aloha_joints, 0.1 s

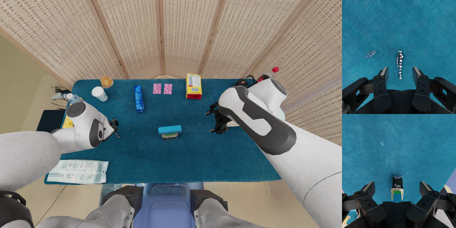R joints 3 -7 -8 -141 27 124 13, 438 -215 207, -7 40 -91, -99 -16 0, 83. L joints -8 4 18 -154 -3 158 99, 403 328 76, 0 0 -100, -76 65 0, 45. Camera 218 -21 853, 37 1 -93, 4 -100 1
[-0.136, 0.062, 0.323, -2.694, -0.049, 2.753, 1.726, 0.53, 0.056, -0.125, -0.148, -2.462, 0.475, 2.171, 0.233, 0.97]

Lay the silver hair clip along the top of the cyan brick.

[-0.135, 0.075, 0.320, -2.689, -0.063, 2.759, 1.738, 0.53, 0.056, -0.125, -0.148, -2.462, 0.475, 2.171, 0.233, 0.97]
